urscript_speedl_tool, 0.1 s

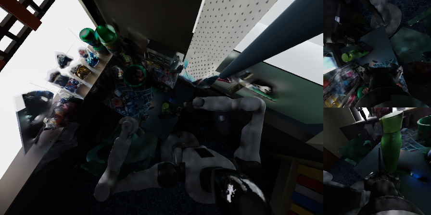R 92 1127 118, -69 68 -26, -11 26 96, 10. L -142 962 76, 17 96 22, -77 27 -57, 101. Camera 1192, 0 98 17, 100 0 0

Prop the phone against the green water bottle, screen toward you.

speedl(in_tool([-0.009, 0.011, 0.010, 0.00, 0.00, 0.00]), a=5) # right
rq_move(255) # right
speedl(in_tool([0.000, 0.000, 0.000, 0.00, 0.00, 0.00]), a=5) # left
rq_move(1) # left
